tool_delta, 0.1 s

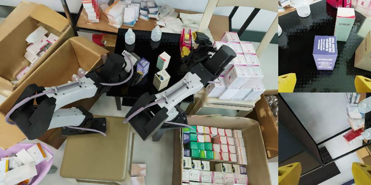R 228 633 517, -28 20 94, -33 90 -29, 63. L 0 775 472, 56 55 62, 74 0 -67, 72. Camera 1202, 3 91 41, 100 -3 0

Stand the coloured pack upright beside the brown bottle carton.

R500500500500500500501 L525500483500506500501
